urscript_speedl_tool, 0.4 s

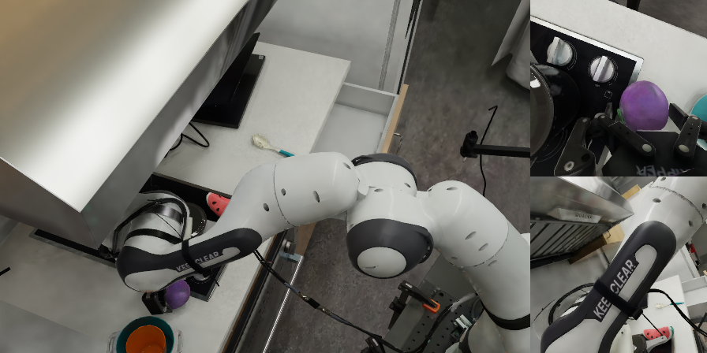R -209 1026 544, 24 97 0, -2 0 -100, 88. Camera 1243, 0 76 65, 100 0 0

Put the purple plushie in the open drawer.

speedl(in_tool([-0.001, -0.001, -0.001, 0.00, 0.00, 0.00]), a=5)
rq_move(126)
